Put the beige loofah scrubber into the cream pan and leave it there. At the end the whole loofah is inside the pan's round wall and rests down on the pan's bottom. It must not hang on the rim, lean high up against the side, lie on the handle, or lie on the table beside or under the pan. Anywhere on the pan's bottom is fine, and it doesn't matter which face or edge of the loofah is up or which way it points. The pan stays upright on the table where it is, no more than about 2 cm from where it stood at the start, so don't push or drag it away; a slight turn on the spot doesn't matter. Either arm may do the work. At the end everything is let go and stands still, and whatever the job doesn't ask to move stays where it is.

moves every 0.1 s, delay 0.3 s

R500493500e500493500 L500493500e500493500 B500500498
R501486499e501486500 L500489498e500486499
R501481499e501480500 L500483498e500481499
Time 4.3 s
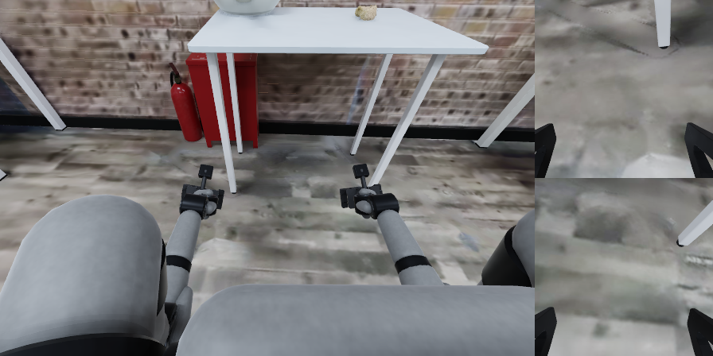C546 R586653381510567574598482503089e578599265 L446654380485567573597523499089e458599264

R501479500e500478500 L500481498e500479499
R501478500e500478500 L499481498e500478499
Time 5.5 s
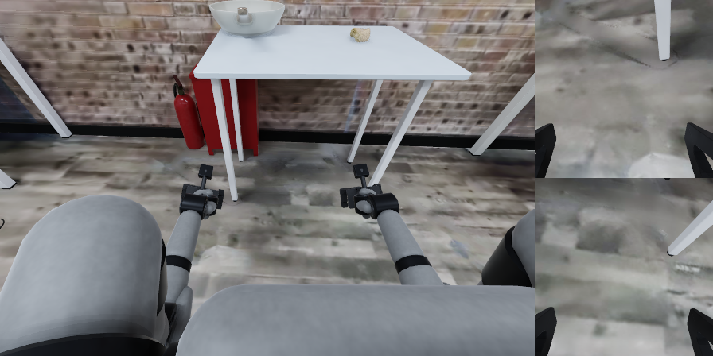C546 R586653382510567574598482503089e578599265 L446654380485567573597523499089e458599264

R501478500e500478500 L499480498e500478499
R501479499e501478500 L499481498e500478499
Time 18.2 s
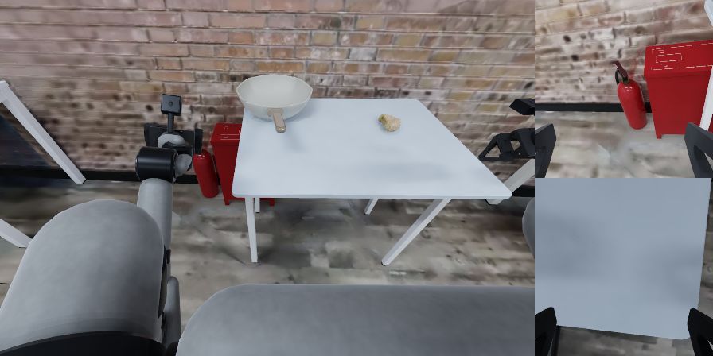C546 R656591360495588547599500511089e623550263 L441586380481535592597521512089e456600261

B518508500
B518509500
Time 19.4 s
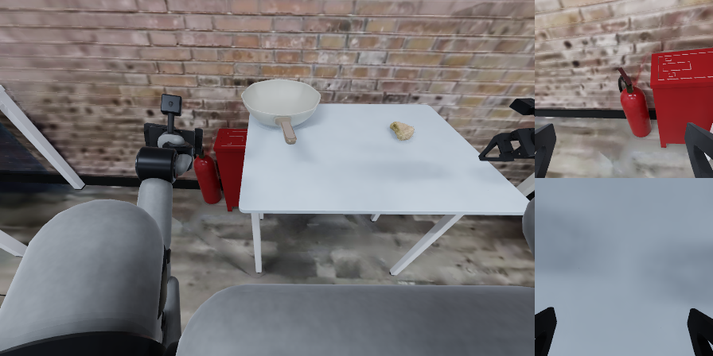C546 R656591360495588547599500511089e623550263 L441586380481535592597521512089e456600261

B518509500
B518509500
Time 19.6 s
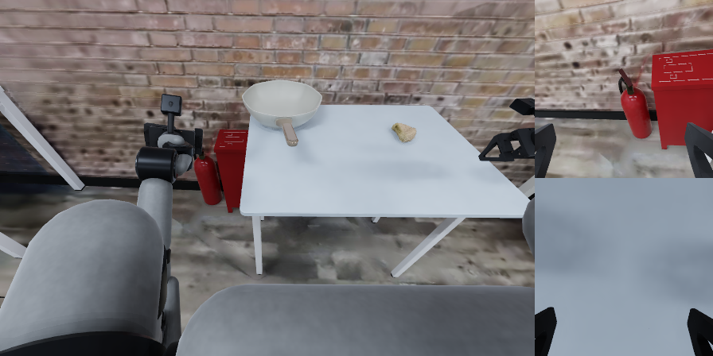C546 R656591360495588547599500511089e623550263 L441586380481535592597521512089e456600261

B518509500
B518509500
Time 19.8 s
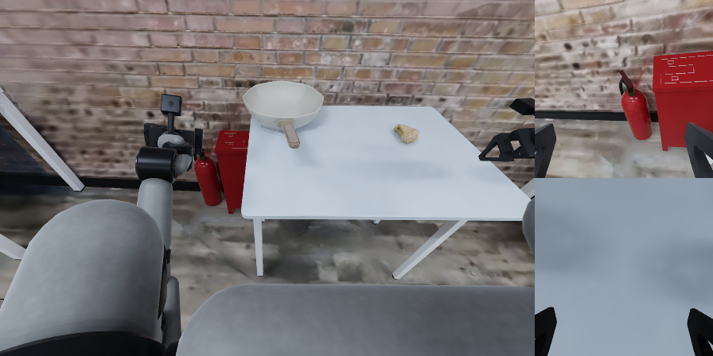C546 R656591360495588547599500511089e623550263 L441586380481535592597521512089e456600261

B518509500
B517508500
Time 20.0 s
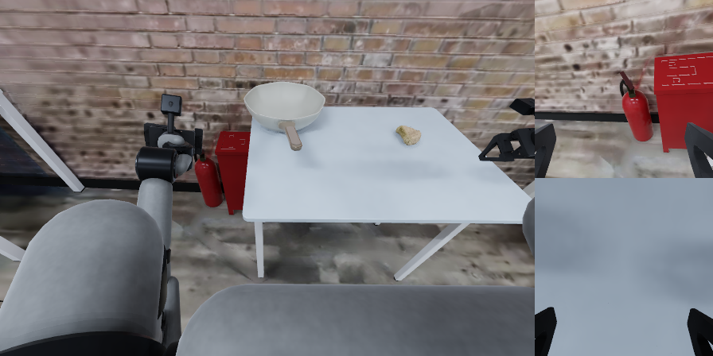C546 R656591360495588547599500511089e623550263 L441586380481535592597521512089e456600261

B517508500
B517508500
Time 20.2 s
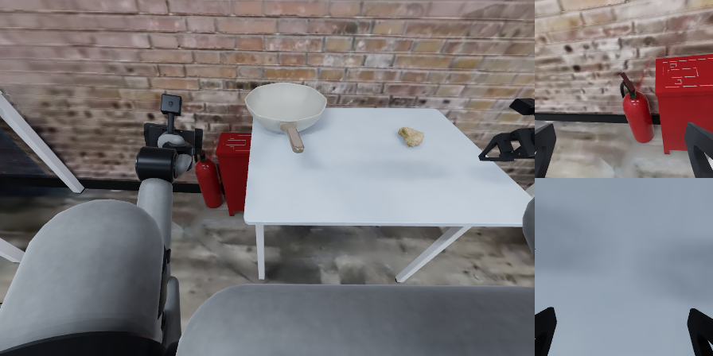C546 R656591360495588547599500511089e623550263 L441586380481535592597521512089e456600261

B518509500
B518509500
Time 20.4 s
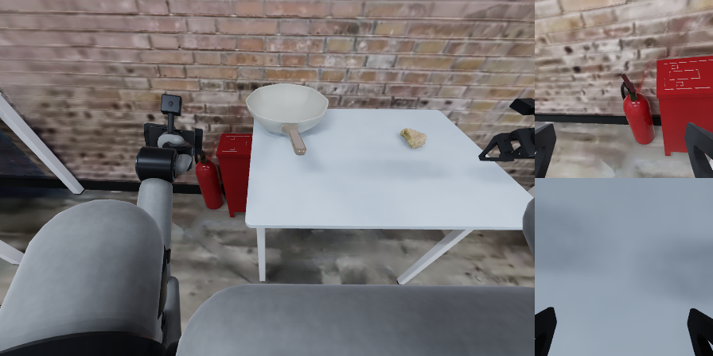C546 R656591360495588547599500511089e623550263 L441586380481535592597521512089e456600261

B518509500
B518509500
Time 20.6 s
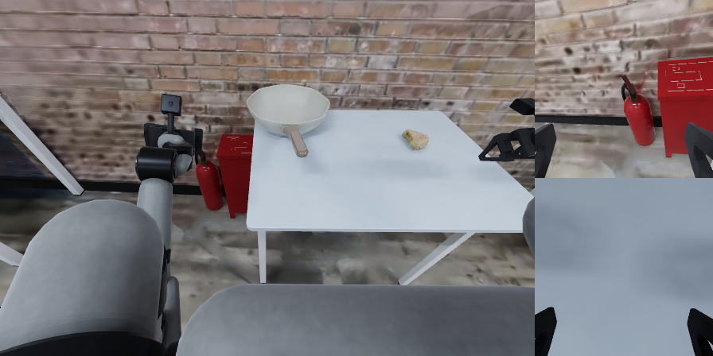C546 R656591360495588547599500511089e623550263 L441586380481535592597521512089e456600261

B518509500
B517509500
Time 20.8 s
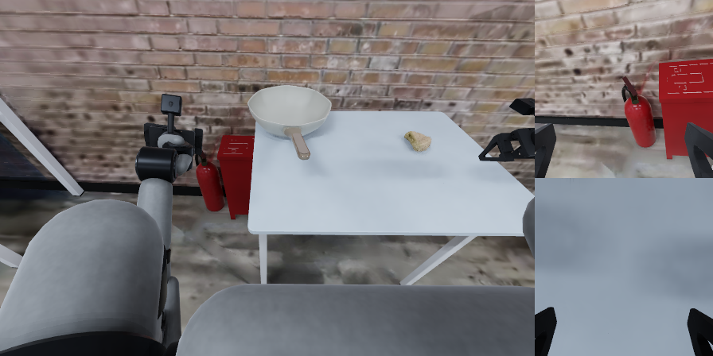C546 R656591360495588547599500511089e623550263 L441586380481535592597521512089e456600261

B517509500
B517508500
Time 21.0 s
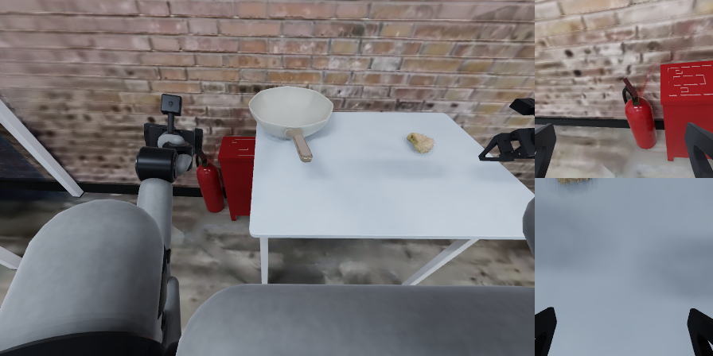C546 R656591360495588547599500511089e623550263 L441586380481535592597521512089e456600261

B518508500
B518508500
